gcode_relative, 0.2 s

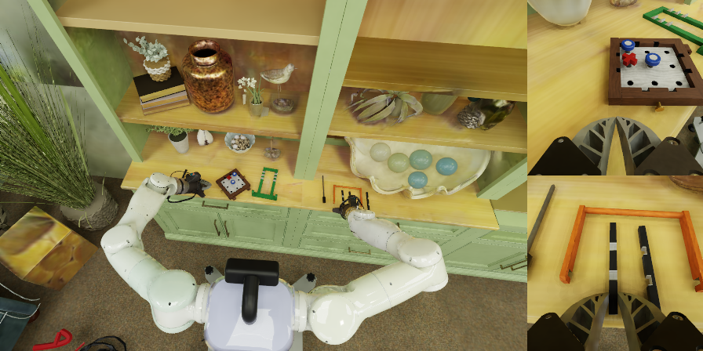R 523 -388 12, 64 1 -77, 1 -100 0, 7. L 584 276 38, 50 -56 -66, -74 -67 1, 0. Camera -100 -33 1222, 54 3 -84, 7 -100 1

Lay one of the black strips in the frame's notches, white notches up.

T1 G91 G1 X-0.3 Y0.1 Z5.3 A0.0 B0.0 C0.0 S0.0
